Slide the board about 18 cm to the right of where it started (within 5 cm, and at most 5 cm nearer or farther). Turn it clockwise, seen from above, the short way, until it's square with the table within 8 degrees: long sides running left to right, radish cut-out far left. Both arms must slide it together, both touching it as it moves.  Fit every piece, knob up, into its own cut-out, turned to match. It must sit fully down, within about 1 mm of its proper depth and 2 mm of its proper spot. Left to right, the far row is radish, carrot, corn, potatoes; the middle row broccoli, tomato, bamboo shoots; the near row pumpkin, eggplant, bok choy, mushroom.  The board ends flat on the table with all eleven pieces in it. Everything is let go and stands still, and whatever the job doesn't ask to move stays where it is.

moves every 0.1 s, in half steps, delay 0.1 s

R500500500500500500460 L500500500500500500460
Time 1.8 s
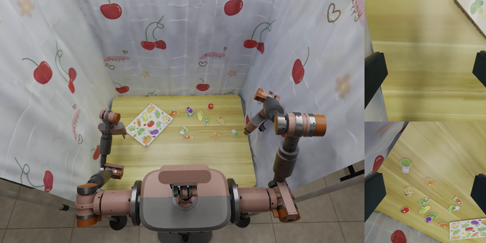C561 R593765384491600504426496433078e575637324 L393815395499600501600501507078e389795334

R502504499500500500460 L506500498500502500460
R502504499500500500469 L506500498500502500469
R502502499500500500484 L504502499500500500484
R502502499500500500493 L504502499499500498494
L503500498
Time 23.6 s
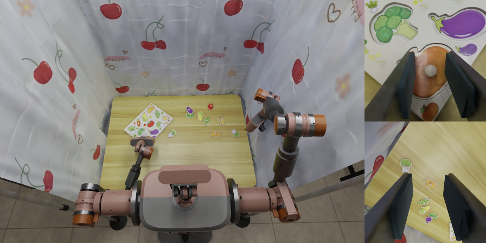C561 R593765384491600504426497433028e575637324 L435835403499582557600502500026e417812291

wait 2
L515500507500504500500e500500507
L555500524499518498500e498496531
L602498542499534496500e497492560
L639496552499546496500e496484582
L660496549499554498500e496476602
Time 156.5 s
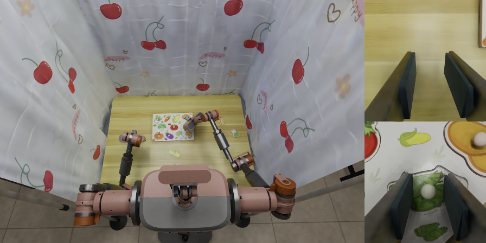C561 R505840433465588532567499574027e574791340 L422824395499594534600501502025e414809309

R501454502e498492511
R501472504e499494506
R500494503
hold
hold
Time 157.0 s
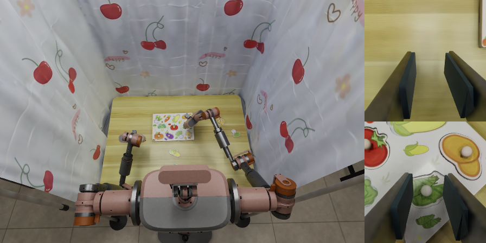C561 R505833433465588533567499575027e574790342 L422824395499594534600501502025e414809309

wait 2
R504500502500504500500e500500500
R516500508496512501500e500498503
R531498519493520500500e498494507
R546498526490530500500e497490510
R560500531487540502500e498490511
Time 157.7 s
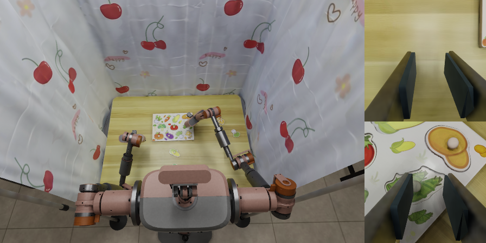C561 R510834435468589533575502566027e574789343 L422824395499594534600501502025e414809309

R571498532484548502500e498486514
R580498531484554502500e497484517
R586498529484560502500e500484517
R591502525481564501500e499480518
R591500520480566503500e495478521
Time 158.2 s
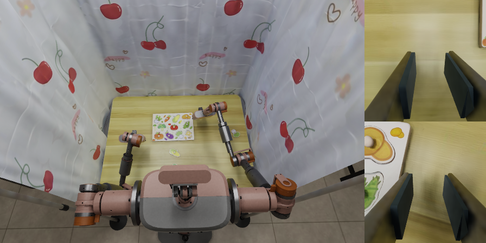C561 R530834443483593531597511520027e573786346 L422824395499594534600501502025e414809309

R590500511481568504500e497478520
R585500505482566503500e499480518
R583502498483566500500e500478520
R574502493483564500500e500478520
R566500489483560500500e499478518
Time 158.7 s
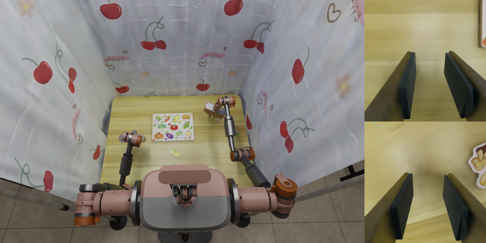C561 R553835444497598520589512455027e573780351 L422824395499594534600501502025e414809309

R559500486484554499500e499480516
R548500485487548499500e499484513
R538500484489542498500e500486510
R531500488492532499500e499488508
R520498490494522499500e499492506
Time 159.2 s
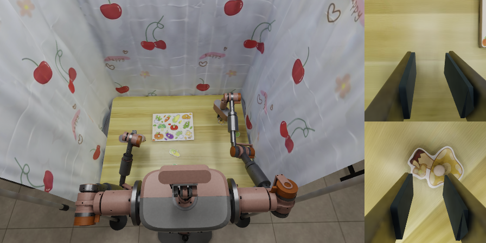C561 R567835441505600507559503419027e573776355 L422824395499594534600501502025e414809309

R512498493497514500500e500496503
R505500496e498498501
hold
hold
hold
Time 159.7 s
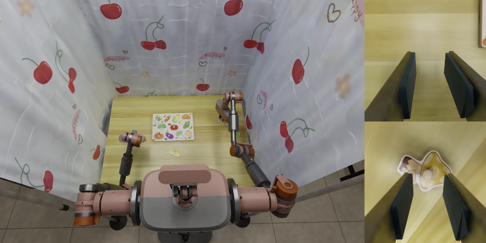C561 R569835439505600504552501415027e573775355 L422824395499594534600501502025e414809309

hold
R501516502e503500500
R507550502e506504498
R507558500e508506497
R503532498e504502499
R502508499
hold
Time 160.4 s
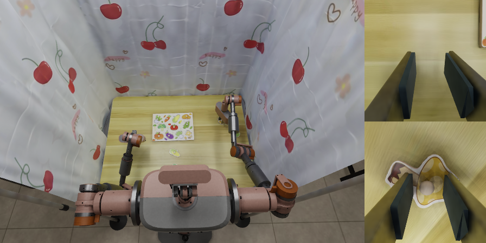C561 R570843440505600505552501415027e573776355 L422824395499594534600501502025e414809309

hold
hold
R500500500499500498482
R500500500499500498482
R500500500500500500495
hold
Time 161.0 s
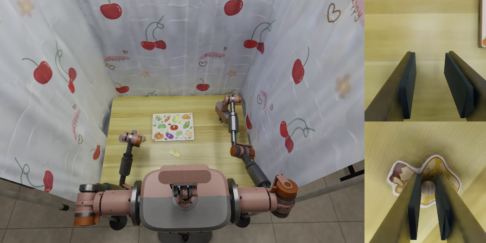C561 R570843440506600505552501414012e573775355 L422824395499594534600501502025e414809309

hold
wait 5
R500488500e498498501
R501462502e495494504
R501456502e496492505
R501476502e497496502
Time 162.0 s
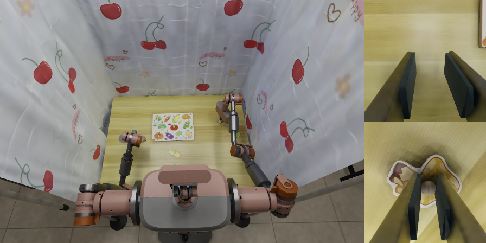C561 R570839439506600504551500414012e573775355 L422824395499594534600501502025e414809309

R501494502
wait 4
R497500500e500500500
R493498500500494500500e500500500
R490496503500486500500e498500501
R482496503500480500500e497500500
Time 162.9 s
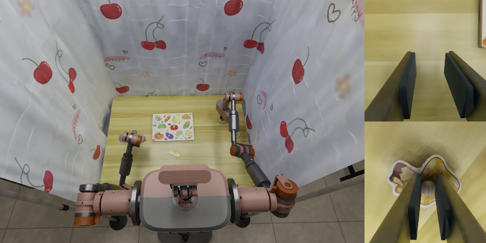C561 R570837440506600504554501416012e573774356 L422824395499594534600501502025e414809309

R475494503501474502500e497500500
R471492504501470502500e497502500
R468490504503466500500e497500500
R462490503502460499500e497500500
R456490500502454499500e496498501
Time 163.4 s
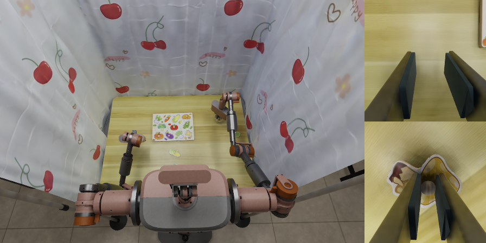C561 R563835441504600507576502435012e572774356 L422824395499594534600501502025e414809309

R454490499500450500500e497500500
R452490498500448500500e497500500
R450490497503446500500e497500500
R448492493503442500500e496504498
R446494490502440499500e497500500
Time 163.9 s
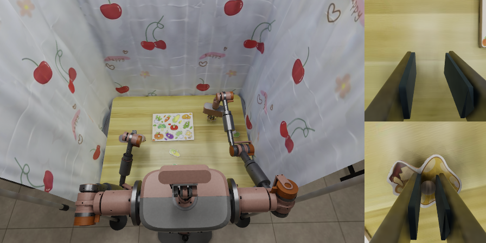C561 R550832440500600509598502480012e571774356 L422824395499594534600501502025e414809309

R445494489500438497500e496498501
R444496484500436497500e496500501
R444498481503436498500e497502500
R447500479503434498500e499504498
R451500477500434497500e498500501
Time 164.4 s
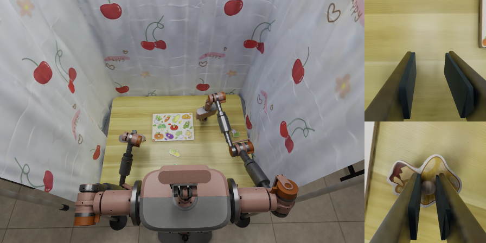C561 R535831437496599509591500541012e571774356 L422824395499594534600501502025e414809309

R451502474500434497500e497496502
R453504473500436497500e497498502
R456506470500436497500e497498502
R459506471499438498500e497498502
R462508468499440498500e497496502
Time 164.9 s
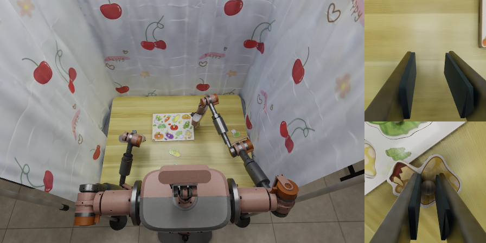C561 R523832429493600506550498587012e570774356 L422824395499594534600501502025e414809309

R465508469499442498500e498498501
R469510468499444498500e498498501
R473510470499448498500e498498501
R476510471499452498500e500498503
R480510473499456498500e500498503
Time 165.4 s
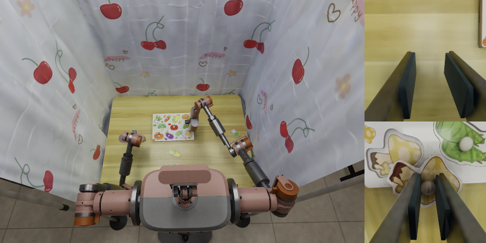C561 R514834421492600502498498600012e570774356 L422824395499594534600501502025e414809309

R484510475499460498500e498498501
R485510476499464498500e498498501
R487508479497468500500e498498501
R490506483497474500500e498498501
R493506488499480498500e500500500
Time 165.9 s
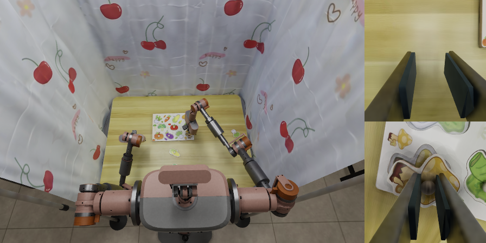C561 R510837415493600498464500593012e570774356 L422824395499594534600501502025e414809309

R496504491500486500500e500500500
R498502494500492500500e503502500
Re500500500
hold
hold
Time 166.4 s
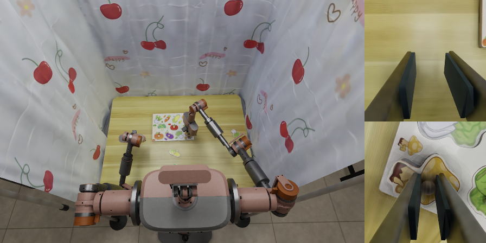C561 R509837413493600497455500589012e569773357 L422824395499594534600501502025e414809309

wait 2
R498506501e494498499
R501518504500500497500e489496498
R501520504499500496500e486494498
R501510502e490494500
hold
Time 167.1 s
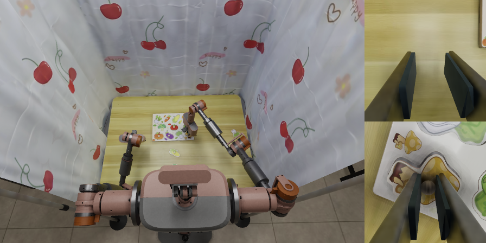C561 R509840414495600496455502589012e568773356 L422824395499594534600501502025e414809309

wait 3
R499502498e499500498
R498508494e495502496
R498510494497502500500e495502496
R499506496e494498499
hold
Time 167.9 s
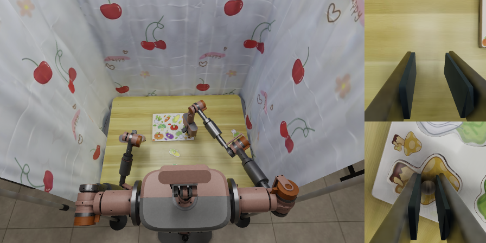C561 R509841413496600495455502589012e567773356 L422824395499594534600501502025e414809309

hold
hold
hold
R500500500500500500515
R500500500500500500515
hold
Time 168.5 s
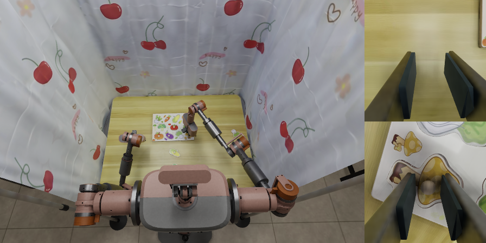C561 R509842413496600495455502589024e567773356 L422824395499594534600501502025e414809309

hold
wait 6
R500486500e501498502
R498462501e503492508
R500456503e504490509
R500476503e504494505
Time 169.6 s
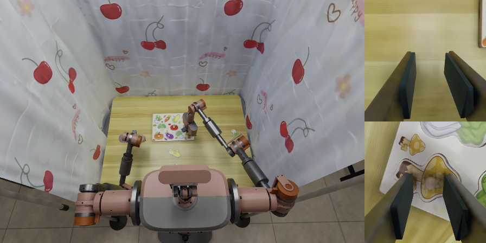C561 R509838413496600495455503589027e567772356 L422824395499594534600501502025e414809309

R500494500
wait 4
R500500500e500500500
R501500502500504500500e500500500
R502498503500510500500e502502499
R504498505502514499500e500504497
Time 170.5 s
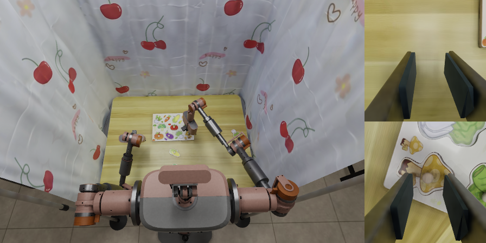C561 R509835413496600495457502590027e567772357 L422824395499594534600501502025e414809309

R506498505502518499500e502506496
R506498505502522499500e502506496
R508496507502526499500e502506496
R510496507502528499500e501508494
R513496508502532499500e502508493
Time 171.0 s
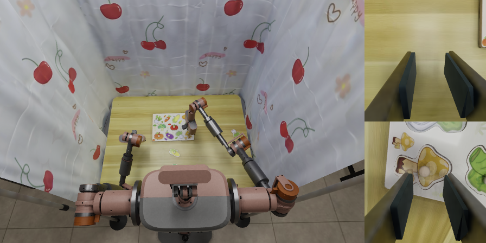C561 R510834415496600497476502597027e567773356 L422824395499594534600501502025e414809309

R514494509502538499500e502510493
R517494513504540499500e502510493
R519494513504542499500e504512492
R521496512502546499500e502510493
R524494512503550500500e501510492
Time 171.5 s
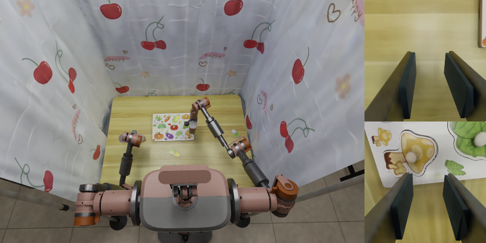C561 R515833418497600501514499599027e568775354 L422824395499594534600501502025e414809309

R527494513504552499500e503512490
R531494515504554499500e501510492
R533494515503554500500e501510492
R535496514503558500500e503510490
R539496513504560499500e503512490
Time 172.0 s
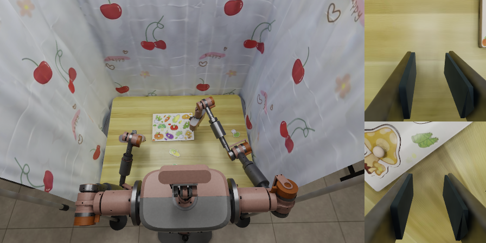C561 R523831421499600505561496579027e569778352 L422824395499594534600501502025e414809309

R544496512504562499500e505512489
R547498513503564500500e505512489
R550498511503564500500e505512489
R553498508504564499500e503514488
R555500507504566499500e503514488
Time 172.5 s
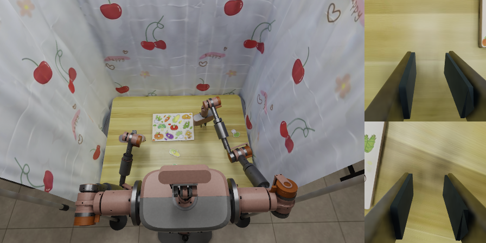C561 R535830425503600508595494530027e569781350 L422824395499594534600501502025e414809309

R556500506506566501500e505512489
R560502503506564501500e506512488
R563504501504566499500e505512489
R562504499503566498500e503510490
R562502497504564499500e503510490
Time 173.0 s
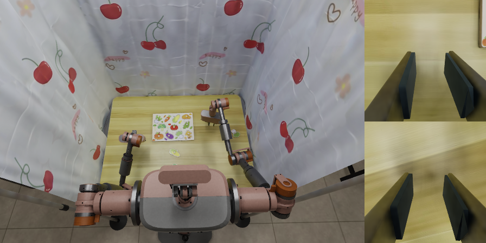C561 R551831426509599509594494468027e571784347 L422824395499594534600501502025e414809309

R562504494506562498500e505512489
R562506489505562496500e505510489
R561506488503560498500e504508492
R561506488503558498500e504508492
R558506487505554496500e503510490
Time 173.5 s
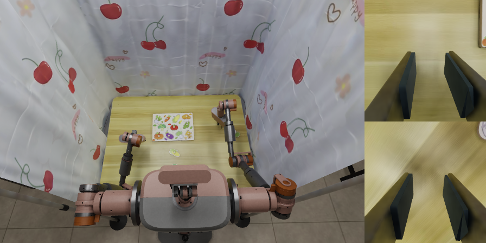C561 R567832424515599506560495420027e572786344 L422824395499594534600501502025e414809309

R555506484505552496500e505510489
R551506482505550496500e506508491
R550506483505546496500e504508492
R544506482502542496500e502506493
R540506483502538496500e502504493
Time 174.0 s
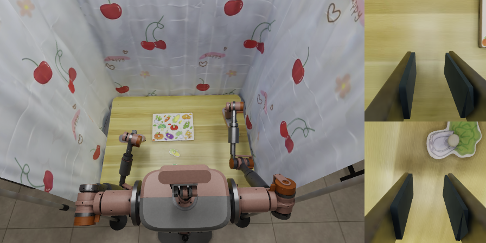C561 R579833420520598502521498402027e573788342 L422824395499594534600501502025e414809309

R537506486503532498500e502506493
R532504486503528498500e502506493
R525504487502526496500e502504496
R519504489500520497500e502504496
R514502492502512499500e500502497
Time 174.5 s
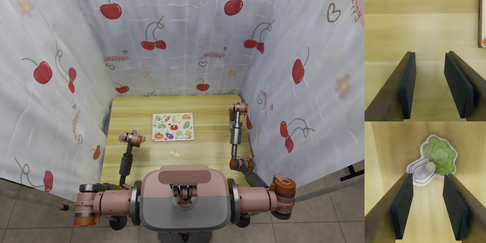C561 R589834416523597498490500401027e573790341 L422824395499594534600501502025e414809309

R509500496502508499500e500502497
R504502499e500500500
R502502499
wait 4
R504516502e502502496
R512546503e506510491
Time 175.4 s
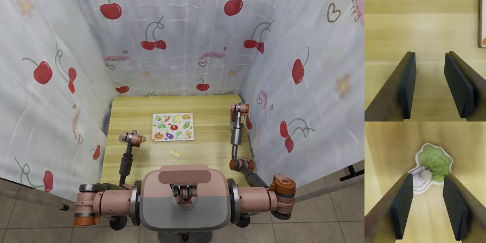C561 R591835415523597497485501401027e573790340 L422824395499594534600501502025e414809309

R513554501e506512488
R508530497e504506492
R502508499
hold
hold
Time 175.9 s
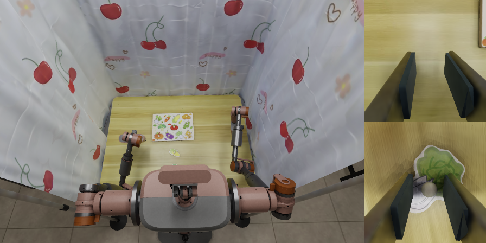C561 R593843415524597497485501401027e574792339 L422824395499594534600501502025e414809309

hold
R500500500500500500482
R500500500500500500482
R500500500500500500495
hold
hold
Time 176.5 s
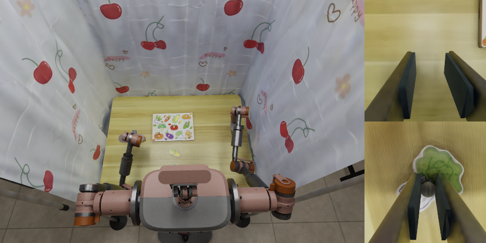C561 R593843415524597497485501401012e574791339 L422824395499594534600501502025e414809309

hold
R500500500500498500506
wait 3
R501486502e500498503
R501460502e498492511
R500456500e498490511
R500476503e500494507
R501494502
hold
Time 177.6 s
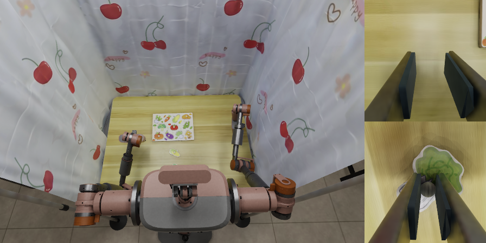C561 R593836416523597497485501401012e574790340 L422824395499594534600501502025e414809309

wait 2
R497500502e500500500
R489498505501492502500e498498501
R478496514500482503500e498498501
R467496519501474504500e498496504
R456494525501466504500e498496504
